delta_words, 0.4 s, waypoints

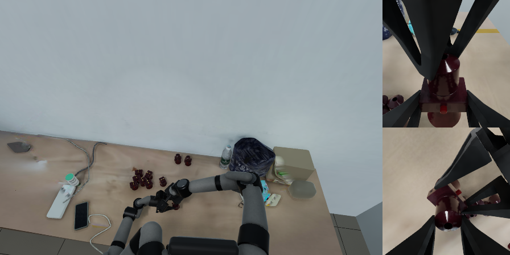R -68 1084 447, -1 100 1, -74 -1 67, 28. L -83 1130 444, 98 22 -3, -3 0 -100, 47. Camera 1240, 1 74 67, 100 -1 0

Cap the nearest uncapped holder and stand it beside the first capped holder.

R left 1 up 2 near 1 tipleft 1 open 18 L right 0 tipaway 0 close 45
